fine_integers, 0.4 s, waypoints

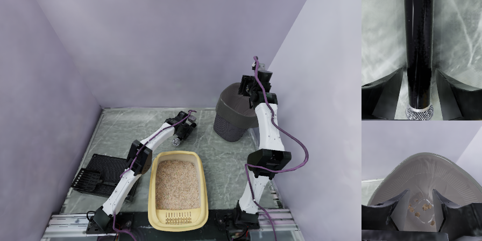R 586 -389 354, 93 -13 -34, -13 -99 0, 43. L 491 -55 22, 41 -37 -84, -67 -75 0, 59. Camera -50 -2 858, 63 -4 -78, -3 -100 3
58636,-38945,35449,25081,-1696,17518,4339,49127,-5503,2248,26427,-10076,7844,5869

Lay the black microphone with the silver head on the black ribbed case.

58583,-38932,35647,25124,-1684,17575,4326,49127,-5503,2247,26322,-10182,7911,0
